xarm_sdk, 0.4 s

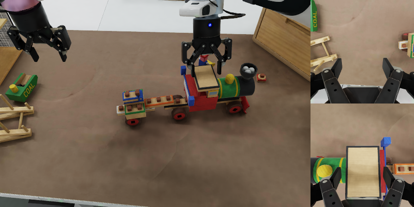R 520 -87 174, -46 -8 -88, -19 98 1, 78. L 478 356 252, 0 1 -100, 5 -100 -1, 78. Camera -7 -2 703, 61 9 -79, 9 -100 -4
right.set_servo_cartesian([519.6, -86.8, 174.3, 179.3, -27.8, -168.5])
right.set_gripper_position(752)
left.set_servo_cartesian([478.1, 355.7, 252.2, -179.7, 0.0, 2.7])
left.set_gripper_position(755)

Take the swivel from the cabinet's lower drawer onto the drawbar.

right.set_servo_cartesian([521.6, -84.6, 253.9, 179.0, -27.3, -168.4])
right.set_gripper_position(754)
left.set_servo_cartesian([478.3, 355.4, 252.3, -179.7, 0.0, 2.7])
left.set_gripper_position(754)
